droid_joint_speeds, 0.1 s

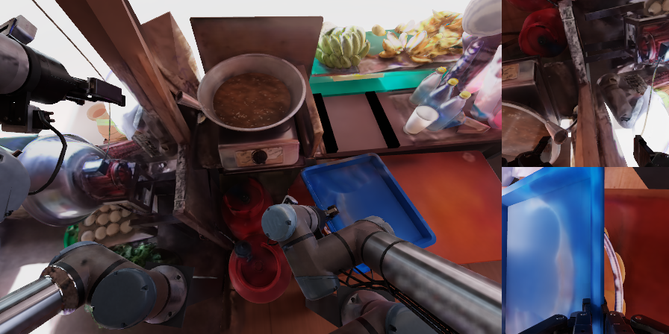R joints 119 -93 149 -145 -128 3, 269 -188 139, 29 -54 -79, -36 70 -62, 11. L joints 73 -127 111 -103 -81 -15, 374 371 513, 49 1 -87, -1 100 1, 87. Camera 73 2 843, 45 9 -89, 11 -99 -5

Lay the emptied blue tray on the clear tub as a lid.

[0.06, 0.03, -0.03, 0.06, 0.00, 0.08, 0.99, 0.00, 0.00, 0.00, 0.00, 0.00, 0.00, 0.00]
